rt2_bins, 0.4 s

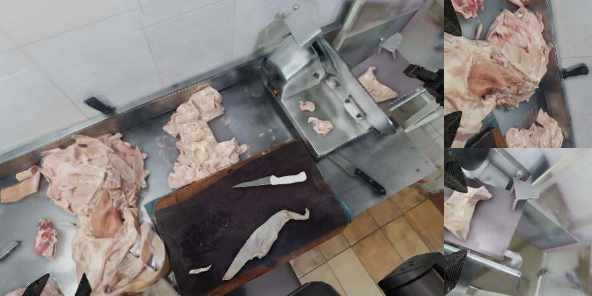R 413 -716 307, 56 -42 -72, -79 -54 -30, 78. L 376 424 179, 75 -35 -57, -42 -91 2, 95. Camera 227 33 964, 34 -16 -93, -43 -90 0

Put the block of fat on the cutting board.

0 132 129 131 123 132 137 44 128 128 128 128 128 128 0
